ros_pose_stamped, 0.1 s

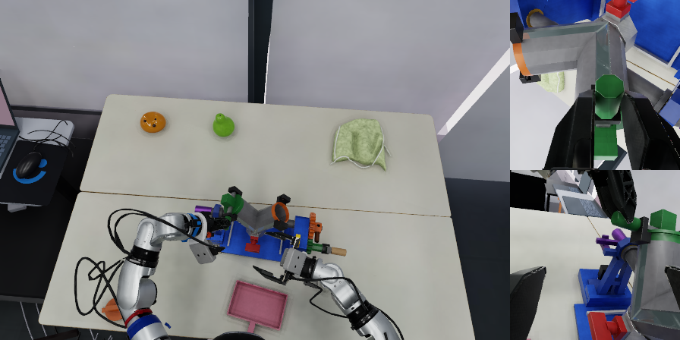R 291 -25 211, 34 93 -12, 92 -30 24, 81. L 352 74 213, 33 -60 -73, -2 77 -64, 16. Camera 39 -18 1109, 47 3 -88, 6 -100 0
right_pose: {position: {x: 0.2913, y: -0.0248, z: 0.2108}, orientation: {x: -0.557, y: -0.502, z: -0.583, w: 0.313}}
right_gripper: {position: 0.0809}
left_pose: {position: {x: 0.3525, y: 0.0735, z: 0.2134}, orientation: {x: -0.065, y: 0.927, z: -0.335, w: 0.154}}
left_gripper: {position: 0.0157}

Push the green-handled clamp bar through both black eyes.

right_pose: {position: {x: 0.2913, y: -0.0251, z: 0.2108}, orientation: {x: -0.556, y: -0.502, z: -0.584, w: 0.312}}
right_gripper: {position: 0.0818}
left_pose: {position: {x: 0.3562, y: 0.0743, z: 0.2135}, orientation: {x: -0.062, y: 0.929, z: -0.329, w: 0.158}}
left_gripper: {position: 0.0000}
